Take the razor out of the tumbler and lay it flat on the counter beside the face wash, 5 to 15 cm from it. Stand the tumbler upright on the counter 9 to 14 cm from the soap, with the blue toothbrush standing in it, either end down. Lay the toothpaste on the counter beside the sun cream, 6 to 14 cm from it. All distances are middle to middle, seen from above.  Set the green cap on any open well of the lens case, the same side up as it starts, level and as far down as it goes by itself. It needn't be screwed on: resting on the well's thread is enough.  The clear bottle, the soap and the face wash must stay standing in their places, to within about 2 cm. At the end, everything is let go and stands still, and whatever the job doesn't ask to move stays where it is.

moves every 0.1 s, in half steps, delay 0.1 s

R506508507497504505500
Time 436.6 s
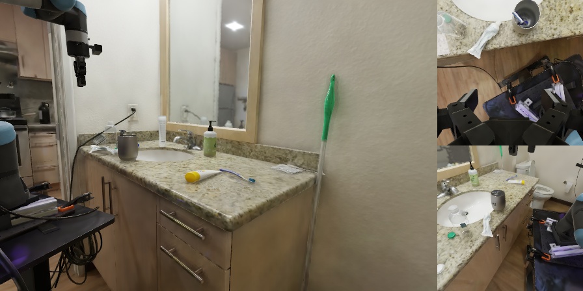C509 R360481476501600503560501420085

R524532523493516520500
R553566544486534541500
R581598558482552560500
R603616563479566573500
R620622556481574579500
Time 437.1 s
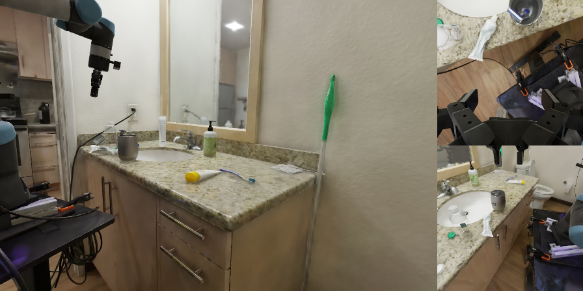C509 R370493484475597497539507408085

R628618548481578579500
R624606533485572570500
R604586519488562559500
R570556509493540537500
R532526502496520517500
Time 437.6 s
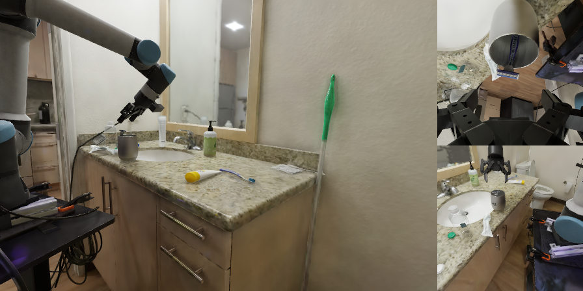C509 R396516493430570514482502402085

R508506500499504504500
hold
hold
hold
hold
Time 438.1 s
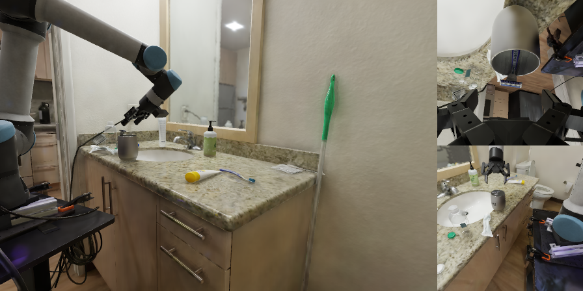C509 R398518493428567517478500403085

R494506501500498502477
R490508502500496502477
R484516504500492500478
R480518503500490500493
R476524504500490500500
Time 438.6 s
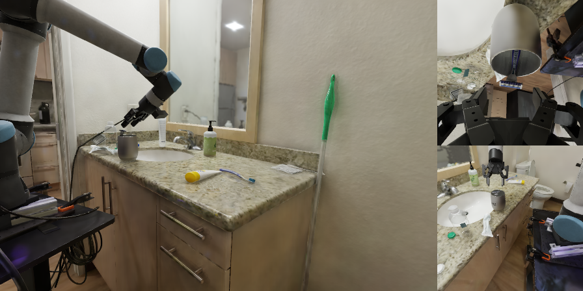C509 R397520494427567515480500402062

R474524504498494500500
R476524504
R478520502
R484514500
R486510501
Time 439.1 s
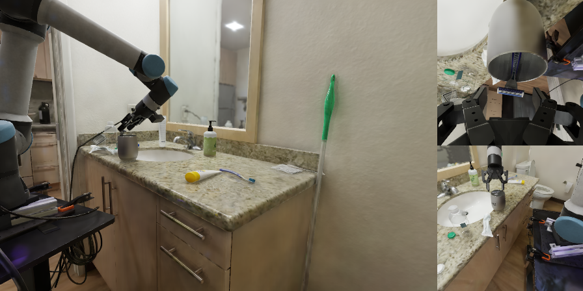C509 R393524494427567512484499401062

R492504502502498500460
R494502501502498500460
R498500500500498500460
R498500500500500500460
R498500499500500500463
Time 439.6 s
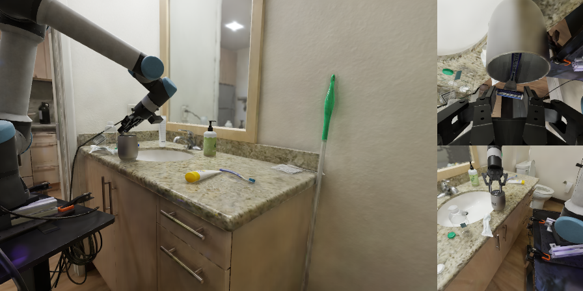C509 R392525495427567512484500401037

R498500499500500500463
R498500500500500500463
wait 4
R500484500
R500468498
R500432500
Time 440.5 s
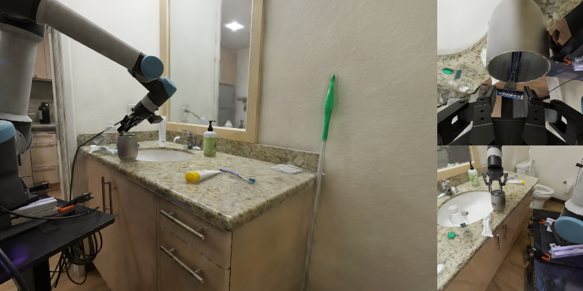C509 R391524495427567512484500401037

R500408500
R498388507501498498490
R494384510501496496490
R477392531505490488490
R462400547508484482490
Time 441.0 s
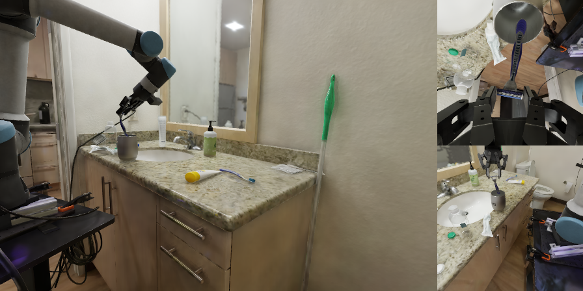C509 R390503496427568511486501401037

R444412566512476474490
R438414573513472472490
R433418577515470469490
R433418579515470469490
R433418579515472469490
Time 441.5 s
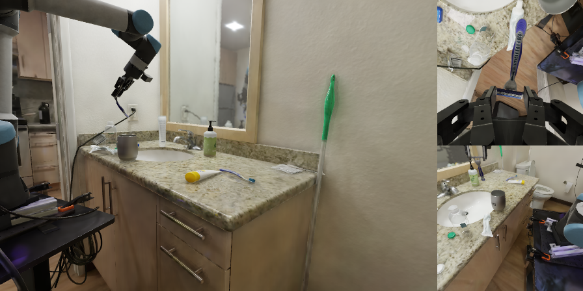C509 R377484511441580505506511401037

R433418579515472469490
R437422576513472470490
R441426575511472470490
R455444557509480479490
R469462541507486486490
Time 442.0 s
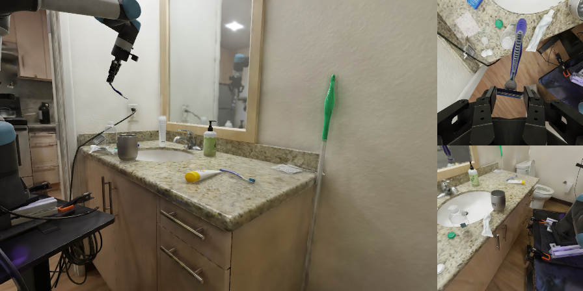C509 R363466527460591503531516406037

R488484518502494493490
R497494511
hold
hold
hold
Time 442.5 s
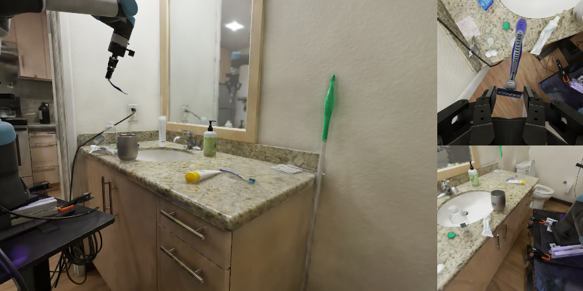C509 R360463531464593503536516408037

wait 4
R503504505502498500490
R512520524503494495490
R527544549506490490490
R540570575509484485490
R551592594510480481490
R555612610511476479490
R556630622512474474490
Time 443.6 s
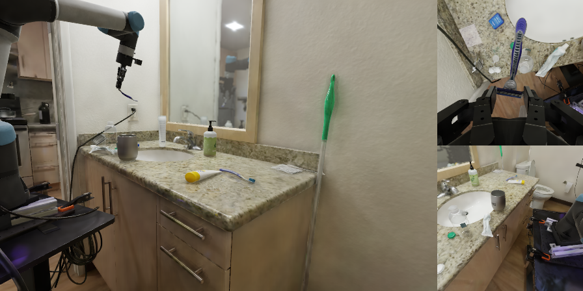C509 R369478548475597505549517414037

R551642629513470472490
R547652630513470470490
R541660630513470470490
R532660620513470472490
R524656611512472472490
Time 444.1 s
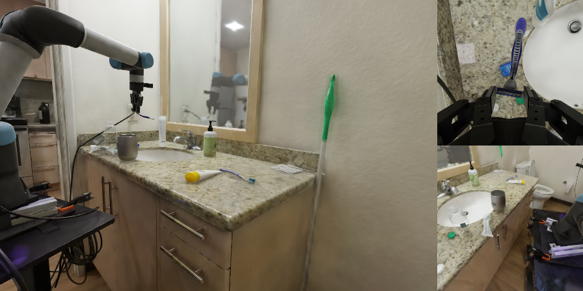C509 R379508575494599513568513428037

R516650597510474473490
R511638584508478473490
R505620567509480477490
R501602551506484482490
R499578535505488486490
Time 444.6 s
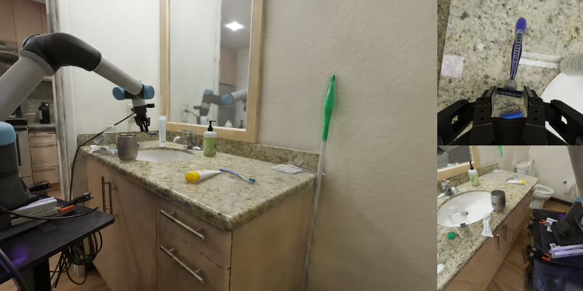C509 R383538596511597521582503443037

R499550521502492491490
R498524509
R498510500
R500506498
R500504498
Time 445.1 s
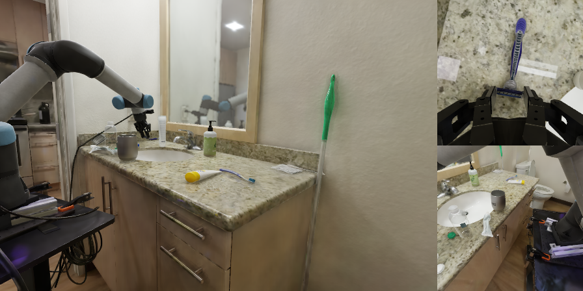C509 R382546599515596524585500447037

R500504498
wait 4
R500506498
R500510498
R500520500
R502526500
R502528500
R500524500
R500516500
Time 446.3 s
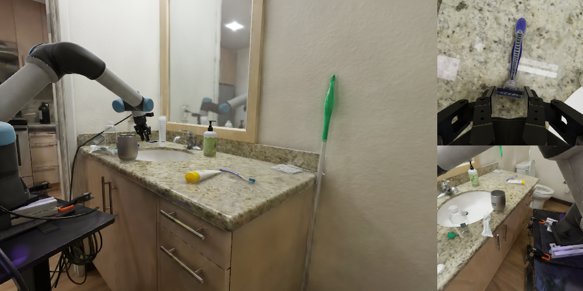C509 R382551599515596523585500447037

R500510500
R500504500500500500515
R500504500500500500515
R500502500500500500515
R500500500500500500510
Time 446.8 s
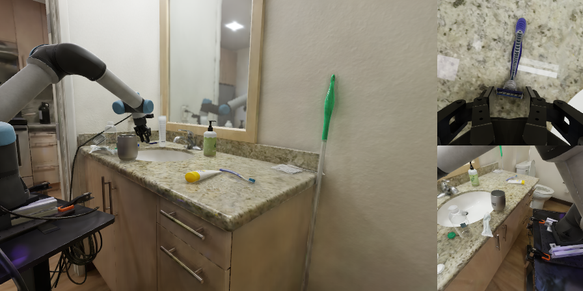C509 R382553599515596523585500447052

R500490500
R500480500
R495460489497498503500
R491442480493496504500
R483432465487494507500
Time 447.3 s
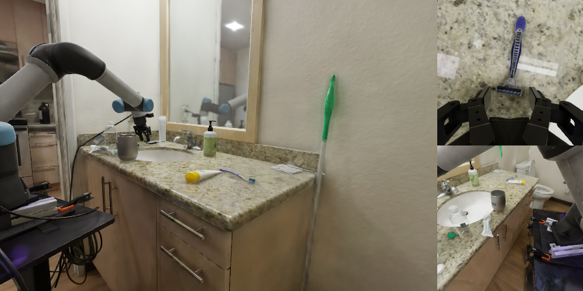C509 R382550598514597521585500448052

R480432462485494508500
R481446466487494507490
R488458476493496504490
R495474489499498502491
R499480496
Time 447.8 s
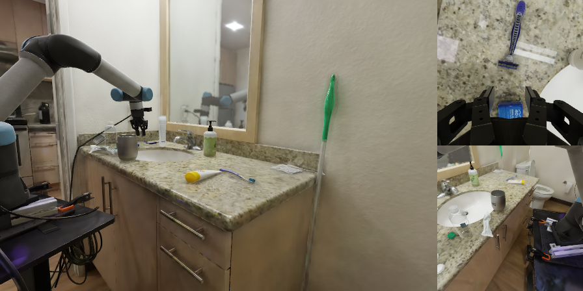C509 R378540590508599512587499451042

R500486502
R500488502
R500488502
R500488500
R500492500
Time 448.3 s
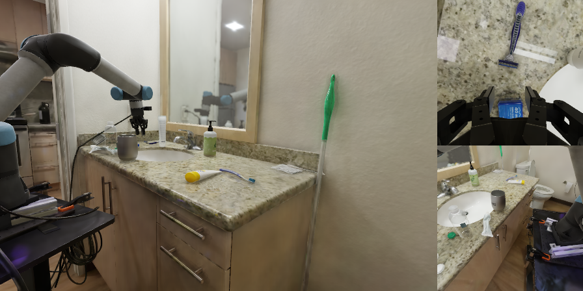C509 R378540590508599512587499451042

R500494500
hold
hold
R491504480494498501500
R463518427483492506500
R429534359469486514500
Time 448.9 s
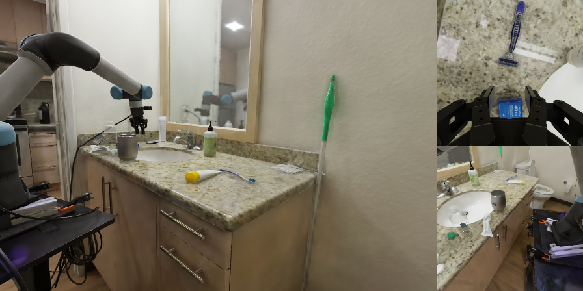C509 R377539588507599510588499452042

R405542312460482520500
R405536314460484522500
R429524359471488516500
R464510433485494508500
R489504482
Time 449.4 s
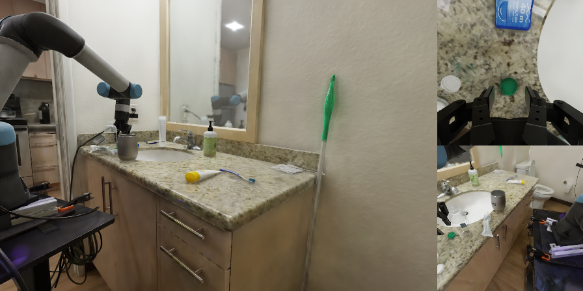C509 R359547552494599484592500462042

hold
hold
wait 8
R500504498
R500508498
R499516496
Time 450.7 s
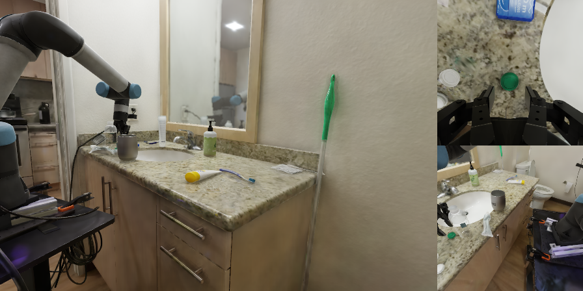C509 R359547552493598484593500462042

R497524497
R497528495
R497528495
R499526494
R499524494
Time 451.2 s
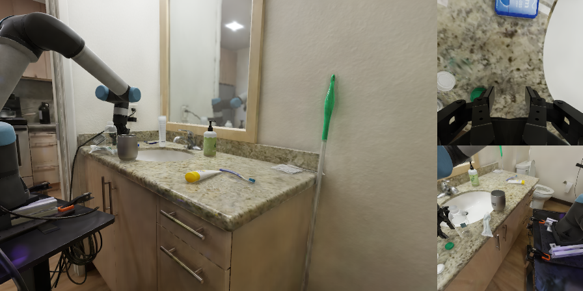C509 R359552552493598484593500462042

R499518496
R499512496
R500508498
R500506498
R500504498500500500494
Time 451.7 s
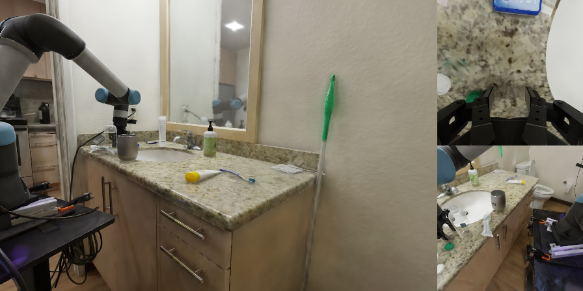C509 R358555551493598484593500462042

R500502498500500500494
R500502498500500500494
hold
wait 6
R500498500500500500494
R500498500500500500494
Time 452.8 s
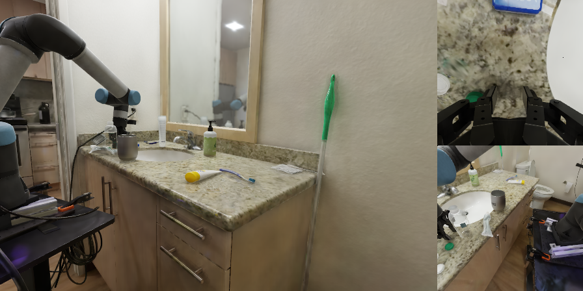C509 R358555551493598484593500462035

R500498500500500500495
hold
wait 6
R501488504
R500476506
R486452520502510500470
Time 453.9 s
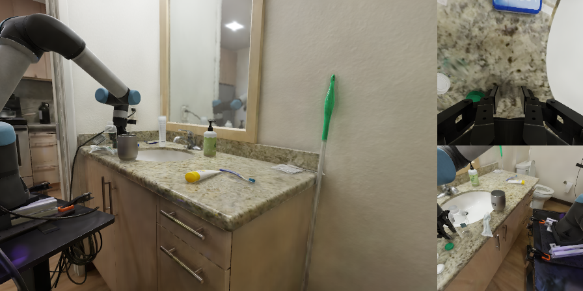C509 R358554551493598483593500462030

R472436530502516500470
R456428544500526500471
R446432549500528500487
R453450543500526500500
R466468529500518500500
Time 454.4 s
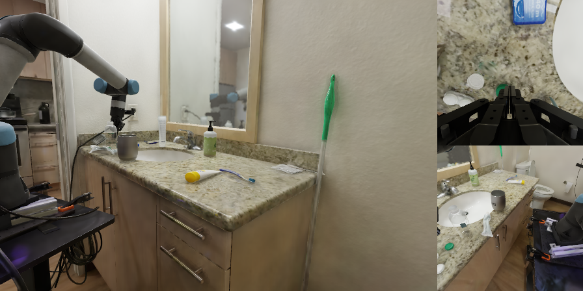C509 R351540559491599485586500449001

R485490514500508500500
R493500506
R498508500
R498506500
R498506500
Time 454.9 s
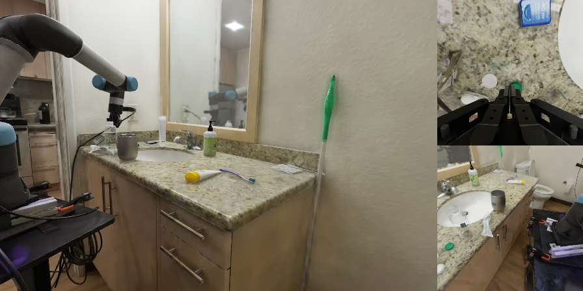C509 R348537561491599486583500444001

R498506500
R500504500
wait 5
R500502500498500500540
R500502500498500500540
R500500500500500500540
R500498500500500500528
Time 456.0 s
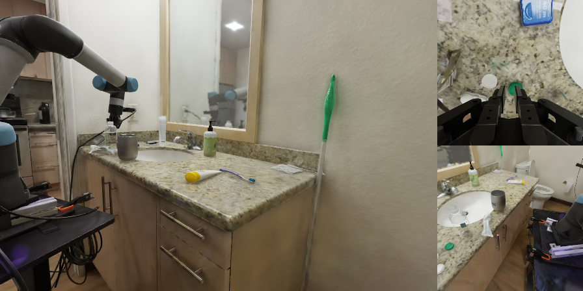C509 R348538561491598485583499444020

R500498500500500500516
hold
hold
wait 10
R499504496498494500500
R494518483492478502500
